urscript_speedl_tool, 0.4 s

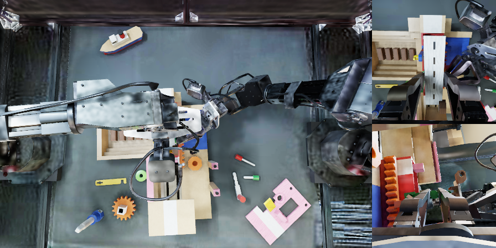R -9 574 32, -83 -7 -56, 0 -99 13, 13. L -45 523 60, 0 100 -1, 100 0 7, 31. Camera 699, 0 99 12, 100 0 0

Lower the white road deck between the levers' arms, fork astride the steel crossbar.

speedl(in_tool([0.000, 0.000, 0.000, 0.00, 0.00, 0.00]), a=5) # right
rq_move(255) # right
speedl(in_tool([-0.001, 0.000, 0.020, 0.00, 0.00, 0.00]), a=5) # left
rq_move(255) # left
